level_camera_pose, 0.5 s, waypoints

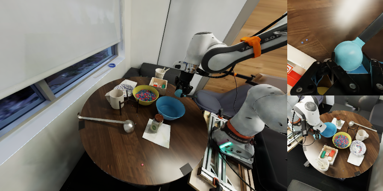R 289 381 499, 6 100 -1, 32 -3 -95, 59. Camera 468, 8 65 76, 99 -12 0
R572595375506600499532497405059

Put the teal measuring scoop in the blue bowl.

R553587356549587499486506401019
